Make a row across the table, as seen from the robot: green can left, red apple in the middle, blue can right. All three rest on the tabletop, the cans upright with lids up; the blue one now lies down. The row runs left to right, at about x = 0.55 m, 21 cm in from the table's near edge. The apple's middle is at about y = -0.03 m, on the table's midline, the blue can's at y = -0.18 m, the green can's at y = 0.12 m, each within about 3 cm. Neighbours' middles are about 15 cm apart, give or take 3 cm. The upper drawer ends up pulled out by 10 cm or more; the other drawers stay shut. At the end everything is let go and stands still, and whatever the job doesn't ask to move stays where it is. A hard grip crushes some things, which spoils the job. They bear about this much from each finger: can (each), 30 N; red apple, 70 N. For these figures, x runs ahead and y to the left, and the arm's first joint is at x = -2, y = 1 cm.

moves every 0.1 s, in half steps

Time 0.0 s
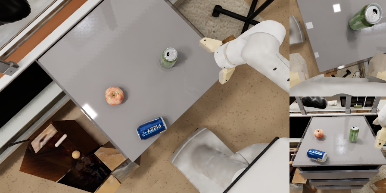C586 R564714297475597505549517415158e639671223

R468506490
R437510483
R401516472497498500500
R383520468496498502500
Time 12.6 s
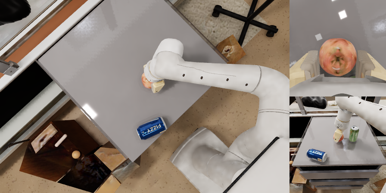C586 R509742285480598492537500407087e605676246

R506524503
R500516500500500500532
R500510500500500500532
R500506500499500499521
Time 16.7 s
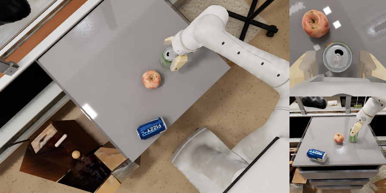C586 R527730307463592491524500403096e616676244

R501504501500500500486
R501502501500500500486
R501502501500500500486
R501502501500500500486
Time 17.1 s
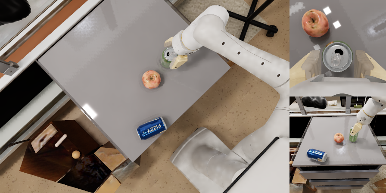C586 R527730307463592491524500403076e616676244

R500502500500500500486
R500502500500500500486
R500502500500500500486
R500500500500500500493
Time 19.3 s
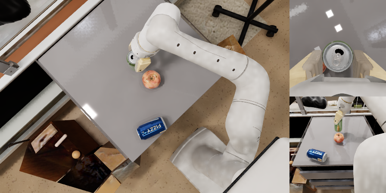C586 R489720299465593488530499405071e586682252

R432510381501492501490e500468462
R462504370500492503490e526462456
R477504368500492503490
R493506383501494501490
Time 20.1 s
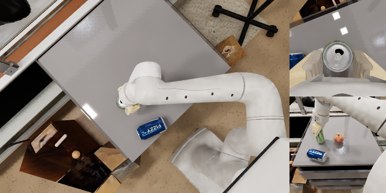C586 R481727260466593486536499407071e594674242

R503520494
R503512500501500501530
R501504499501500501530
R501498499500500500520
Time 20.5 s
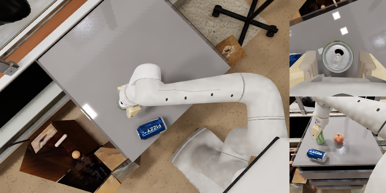C586 R481730259466593486537500407098e595674242

R501496499
hold
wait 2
R533494503
R563492506
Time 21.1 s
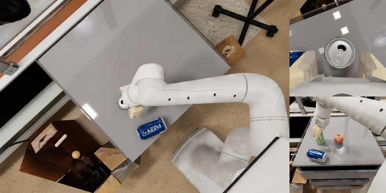C586 R486730259466593485537499407099e599673241

R588486499506500497500
R597486480508500494500
R581488450514498488500
R562492429519498482500
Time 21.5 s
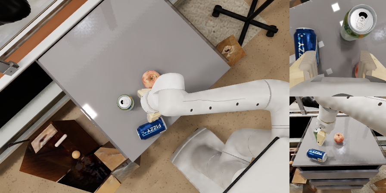C586 R503728253473596493537503407099e612671236

R529496397522494479500
R512500383523494481500
R497504394518492484500
R491504418514494488500
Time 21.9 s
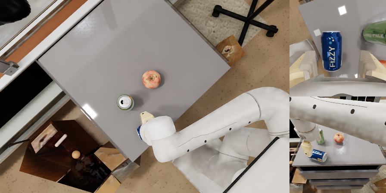C586 R506728232487599506540511409099e609670235

R491502457507496495500
R497504486
hold
hold
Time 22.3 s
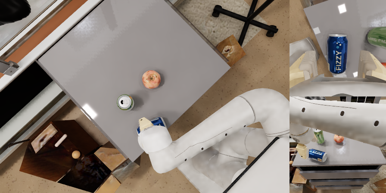C586 R505729229488599508541512410099e606670235

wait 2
R497526503
R493552505
R496560504500500497500
R497558503
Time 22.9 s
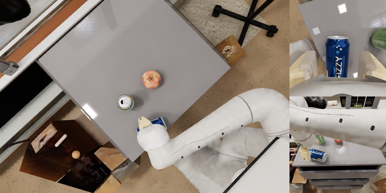C586 R504738229488599508541512410099e606670235

R497546503
R497534503
R499518501500500497493
R500506500500500497493
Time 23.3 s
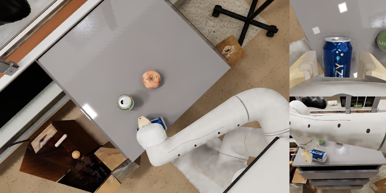C586 R504744230489599508541512410095e605670236

R500502500500500500486
R500502500500500500486
R500500500500500500486
R500500500500500500486
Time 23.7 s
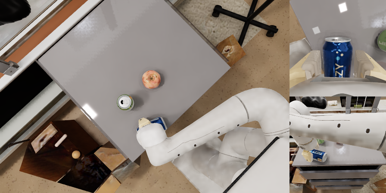C586 R504744230489599508541512410075e605670236

R500500500500500500486
R500500500500500500486
R500500500500500500486
R500500500500500500486
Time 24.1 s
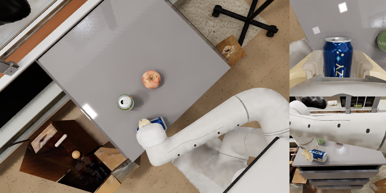C586 R504744230489599508541512410068e605670236

R500500500500500500493
R500500500500500500493
R503488508500500500493
R508474518
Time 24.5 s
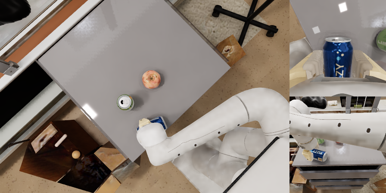C586 R504743231489599508542512410068e606670236

R511468526500504508490
R511466532501508517490
R509478522501506511490
R506492508
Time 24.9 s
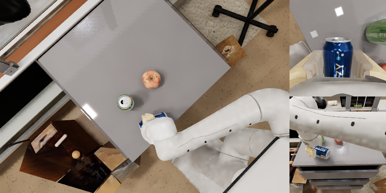C586 R506738235482598509538515409068e612670234

hold
hold
R511482524498506517490
R522464547497510533490
R541450583499518545490
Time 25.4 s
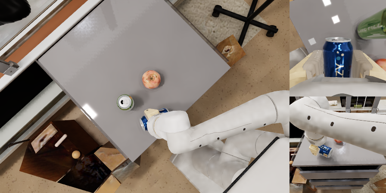C586 R508734242467594508531519407068e624670230

R544450597498522552490
R550456608500526554490
R550464608500526554490
R551474607498524552490
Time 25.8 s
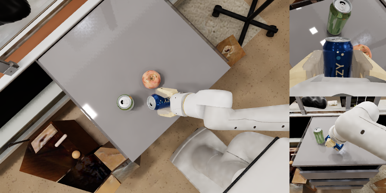C586 R516725263434574515506525403068e648672217

R550478605499524551490
R549484604499522551490
R547488603499522551490
R544494603497522551490
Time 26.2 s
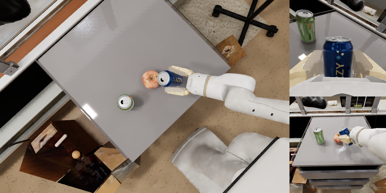C586 R525722285414543527480522404068e660676212

R541498600497520551490
R538504595497520551490
R537508590498520552490
R527516574498518547490
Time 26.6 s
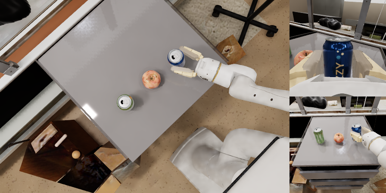C586 R532722306409509541460509409068e666685221

R521522557498516541490
R511524532498510528490
R503526514498506517490e504528537
R500522506498504509490e504522525
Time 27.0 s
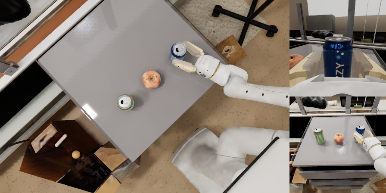C586 R535727312412493548452501412068e667691230

R499522499
R499512499499500501533
R500506500500498500533
R500500500501500501522
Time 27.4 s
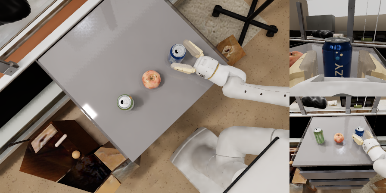C586 R535729312412492548452500412097e667692232

R500498500500500503505
hold
hold
hold
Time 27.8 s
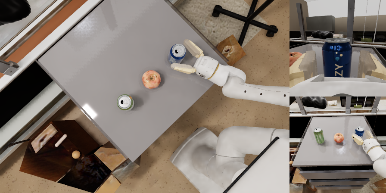C586 R534729312412492548452500412099e669693231

hold
R528496487504498496500
R555490472507494490500
R584494450512492487500
R595498429516488485500
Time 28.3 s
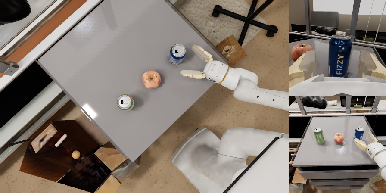C586 R546730303409498541459510410099e682701221

R597510418516488485500
R592512414518488484500
R580522416519486482500
R574520422518486486500e589704459
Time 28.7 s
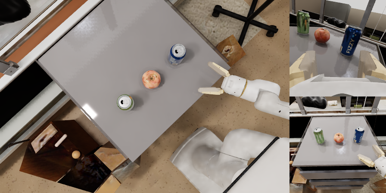C586 R563737286406509532471526408099e705731207

R570530418520484484495
R570538415525482482495
R566554419527478476489
R562568424528476472492
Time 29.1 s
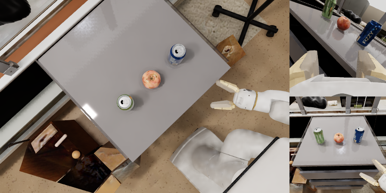C586 R577749268405523520493546411090e713766202

R546580441531474469488
R535590459534472463491
R509594487532472462492e493506529
R489596512532472462500
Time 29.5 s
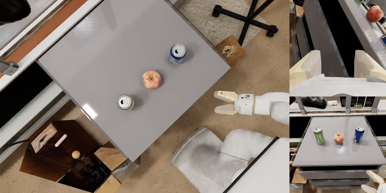C586 R583768262411545510525564428078e712776204

R469592531529472462500
R455580543528474463500
R449560529517482475500
R450544514506490487500
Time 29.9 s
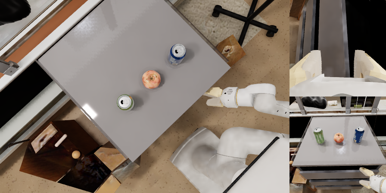C586 R574783269422562506549567445077e707769221

R457534509503496494500
R461530505
R470524503
R476520502
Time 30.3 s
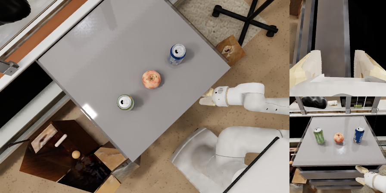C586 R567788271422563506550567446077e704767228

R487512502500500500477
R496506499500500500477
R500502500500500500488e501488499
Re501488499
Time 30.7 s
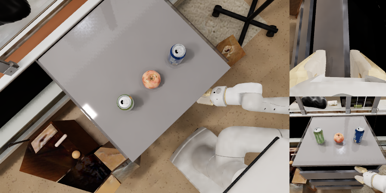C586 R565789271422562506550568446055e703767229

R501504499
R501504499
R501504499
R501504499
R501504499
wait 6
R511504488496500496500
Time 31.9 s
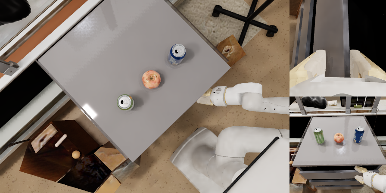C586 R566789270422563505550567445055e704766228

R523504478491500492500
R533504467490500488500
R535506464490500488500
R535506464490500488500
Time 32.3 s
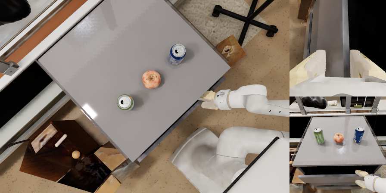C586 R572789264427568500555559441055e706762224

R535506464488500486500
R537506463488500486500
R537506463488500486500
R538506464488500486500
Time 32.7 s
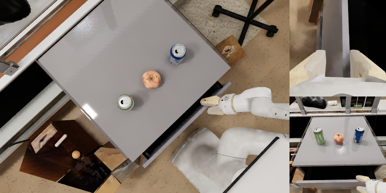C586 R579789256433574494559549436055e708758218

R538508464488500486500
R538508464488500486500
R538508464488500486500
R535508467490500488500
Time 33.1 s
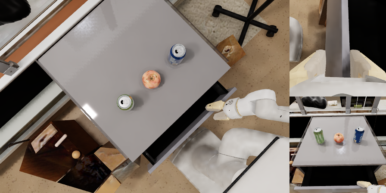C586 R586789249439578487563539433055e709754213

R534508469490500488500
R520508484494500492500e503480481
R508506497e501486490
hold
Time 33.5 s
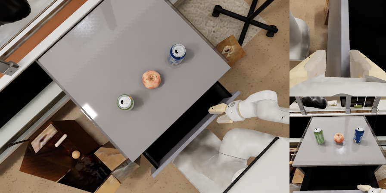C586 R589790245443580484565533431055e710752210

hold
hold
R506480503501500501515
R512462505501500501515
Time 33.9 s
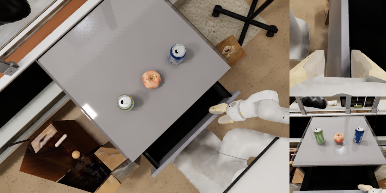C586 R591788245443580484565533432065e710751209

R519434509500500503509
R526416510
R522426509
R516442506
